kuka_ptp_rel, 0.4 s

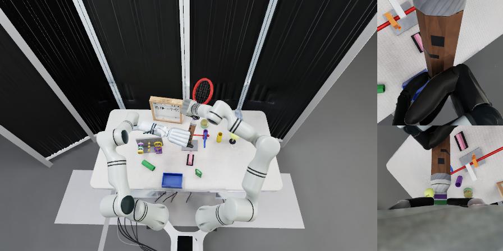R joints 94 -49 53 -77 102 54 -195, 462 -47 401, -7 -32 -95, 55 78 -30, 19, tips -15 98 106, -32 117 133, -29 87 77, -41 86 60, -60 81 54. L joints -92 -67 20 -59 118 93 -12, 359 -10 306, 2 -29 -96, -51 -82 24, 33, tips 17 93 114, 42 120 139, 36 84 80, 49 85 63, 64 81 53. Camera -173 -37 1255, 56 2 -83, 3 -100 -1

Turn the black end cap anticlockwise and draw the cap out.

R: PTP_REL {A1 0.12, A2 -0.09, A3 0.06, A4 0.10, A5 -0.06, A6 -0.13, A7 0.15}
R: GRIP(0.0)
L: PTP_REL {A1 0.08, A2 -0.42, A3 -0.03, A4 0.77, A5 0.07, A6 0.52, A7 -0.42}
L: GRIP(0.0)
